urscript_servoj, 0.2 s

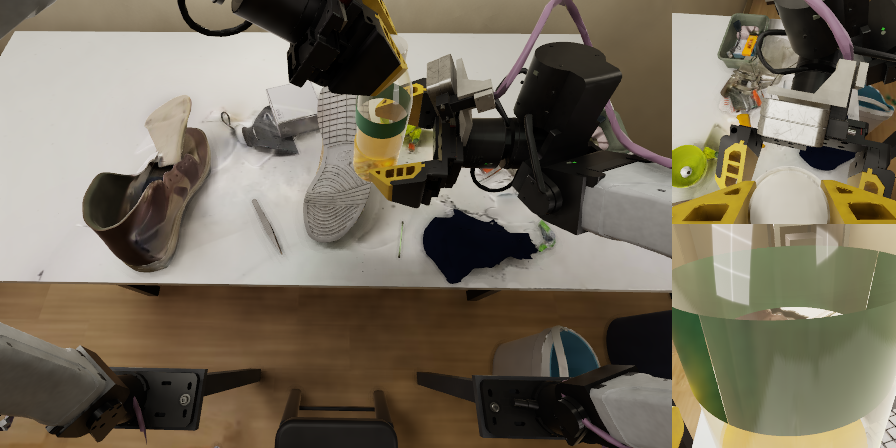R joints 19 89 45 27 -64 -13, 305 -47 217, 10 99 -12, 99 -11 -3, 94. L joints -37 104 116 -58 36 30, 308 -40 336, 10 -81 -58, -99 -14 1, 28. Camera 57 2 542, 39 1 -92, 2 -100 -1
servoj([0.3300, 1.5515, 0.7928, 0.4719, -1.1186, -0.2304]) # right
rq_move(2) # right
servoj([-0.6407, 1.8185, 2.0286, -1.0147, 0.6243, 0.5280]) # left
rq_move(180) # left

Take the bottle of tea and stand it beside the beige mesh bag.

servoj([0.3357, 1.5699, 0.8078, 0.5058, -1.0989, -0.2049]) # right
rq_move(0) # right
rq_move(207) # left
